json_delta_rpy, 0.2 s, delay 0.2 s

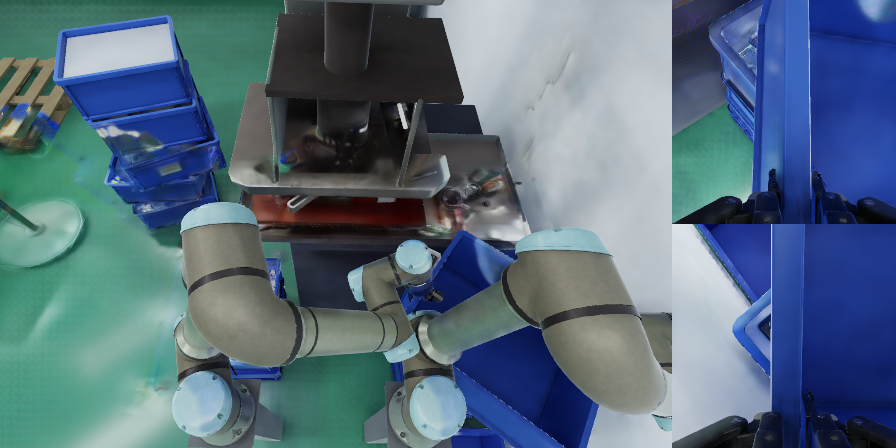R 151 -770 -64, 4 -1 -100, 59 81 1, 14. L 307 -286 -51, 8 -30 -95, -58 -79 20, 22. Camera -85 -12 935, 54 -2 -84, 1 -100 3

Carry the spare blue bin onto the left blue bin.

{"right": {"position": {"x": 1.0, "y": 0.7, "z": 2.9}, "rotation": {"roll": -0.5, "pitch": 0.1, "yaw": 0.0}, "grip": 0.00}, "left": {"position": {"x": -0.4, "y": 0.5, "z": 0.4}, "rotation": {"roll": -0.7, "pitch": -0.3, "yaw": 0.0}, "grip": 0.00}}
